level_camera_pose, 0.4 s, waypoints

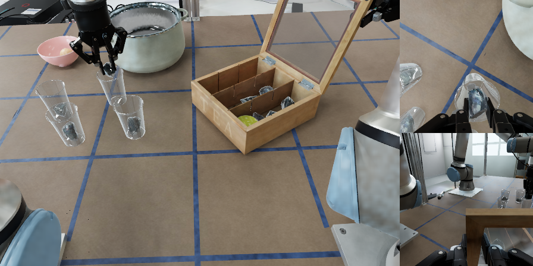R 333 294 621, -80 29 -52, -55 0 84, 24. L -249 422 655, 0 100 0, 84 0 54, 26. Camera 534, -2 71 70, 100 3 0
R583574405420529448445500584024 L438605414500600500584500554026

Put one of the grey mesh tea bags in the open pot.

R583574405420529448445500584000 L439603413500600500584500554047
